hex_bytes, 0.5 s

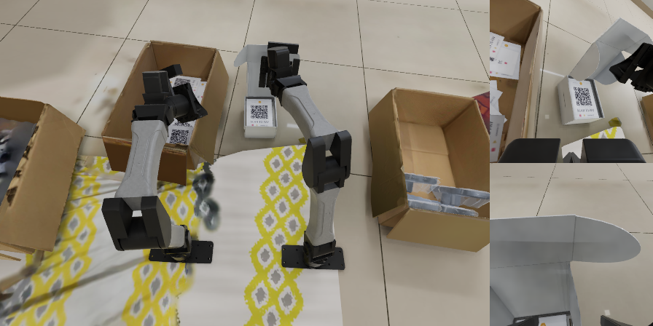R 131 675 705, 11 48 87, 99 -1 -12, 73. L -110 635 522, 46 53 71, 84 -51 -16, 0. Camera 878, 2 88 48, 100 -2 0

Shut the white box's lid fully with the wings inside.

7F68048077F07F580D000800800800800800800FFF
